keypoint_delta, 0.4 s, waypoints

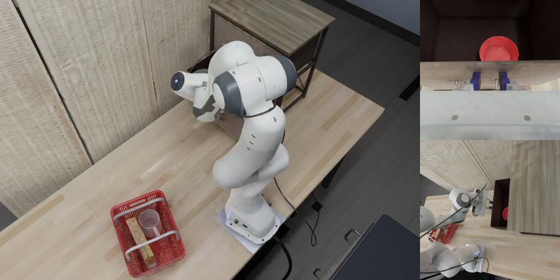R 22 1104 1018, 46 78 43, 69 0 -73, 29. Camera 1315, 0 81 59, 100 0 0

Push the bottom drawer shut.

R542504557491502503499502499
